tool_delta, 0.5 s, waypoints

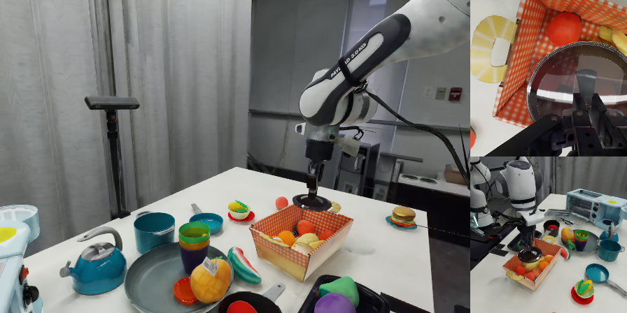R 236 309 723, -1 100 0, -44 -1 -90, 11. Camera 477, 1 27 96, 100 -4 0

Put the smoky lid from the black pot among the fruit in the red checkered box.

R504499525500501500489
